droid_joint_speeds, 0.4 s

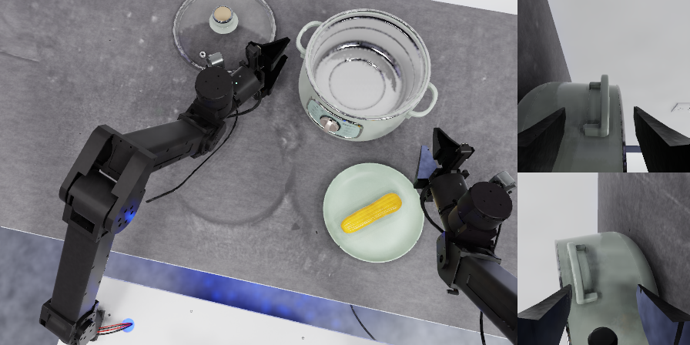R joints -1 102 36 48 -16 88, 454 -264 103, 92 25 -29, -30 -2 -95, 53. L joints -21 137 81 55 15 -91, 579 42 113, 82 -58 -1, 1 0 100, 55. Camera 141 3 806, 26 5 -96, 20 -98 0

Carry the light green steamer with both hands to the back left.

[-0.10, 0.33, 0.01, 0.61, -0.20, 0.03, 0.39, 0.00, 0.00, 0.00, 0.00, 0.00, 0.00, 0.39]
